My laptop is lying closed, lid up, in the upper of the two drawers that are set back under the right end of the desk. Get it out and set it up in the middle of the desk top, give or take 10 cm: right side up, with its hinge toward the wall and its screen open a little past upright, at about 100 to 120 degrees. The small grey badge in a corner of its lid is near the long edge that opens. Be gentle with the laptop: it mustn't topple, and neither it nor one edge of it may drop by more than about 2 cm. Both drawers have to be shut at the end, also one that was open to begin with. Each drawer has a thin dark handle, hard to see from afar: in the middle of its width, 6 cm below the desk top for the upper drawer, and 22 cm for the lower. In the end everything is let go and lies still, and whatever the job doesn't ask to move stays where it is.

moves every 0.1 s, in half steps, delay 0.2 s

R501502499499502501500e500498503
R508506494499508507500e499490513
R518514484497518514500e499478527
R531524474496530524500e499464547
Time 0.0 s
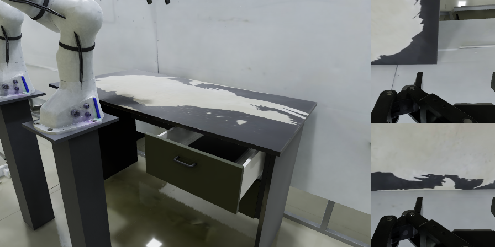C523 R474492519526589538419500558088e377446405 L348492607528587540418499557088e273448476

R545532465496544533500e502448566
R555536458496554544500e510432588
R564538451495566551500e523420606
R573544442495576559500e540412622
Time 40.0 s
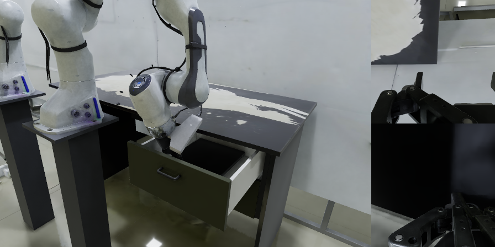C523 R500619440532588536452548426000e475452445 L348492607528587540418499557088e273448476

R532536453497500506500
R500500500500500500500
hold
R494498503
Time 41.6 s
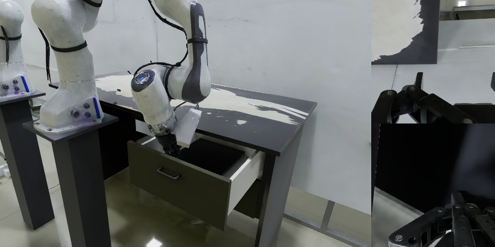C523 R498616438527588539475545414000e473449445 L348492607528587540418499557088e273448476

R487466504500446483500
R487466504500446483500
R489464506500446483500
R490464504500448483500
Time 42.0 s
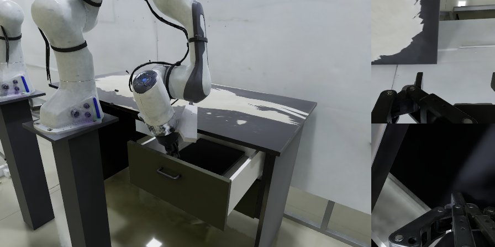C523 R496615439522587543501544410000e472448444 L348492607528587540418499557088e273448476

R490466504500448483500
R489466503500448483500
R487466504500446483500
R487468504500446483500
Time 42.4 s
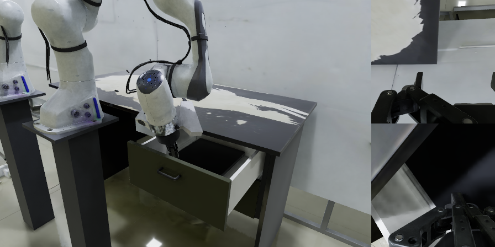C523 R495614440517587547527542413000e472448444 L348492607528587540418499557088e273448476

R489468506501446484500
R487468504501446484500
R487470504503446486500
R487472504504446487500
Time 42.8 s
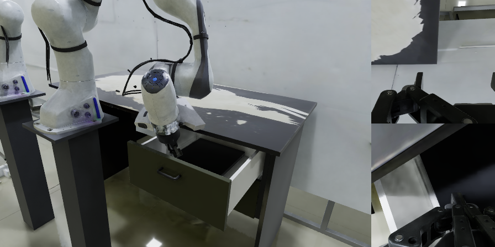C523 R493613440510587549551537423000e471447444 L348492607528587540418499557088e273448476

R486472503504446487500
R486476503507446490500
R484478502510446493500
R482486502517452500500
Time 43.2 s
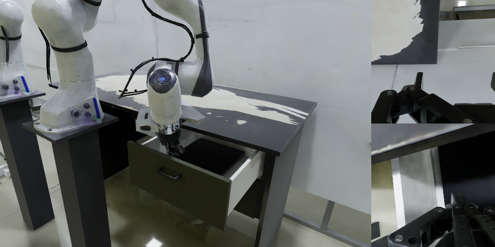C523 R490612441502586551572534439000e471446445 L348492607528587540418499557088e273448476

R480492500520460505500
R480498497520470508500
R479508493517476511500
R477514492517480514500
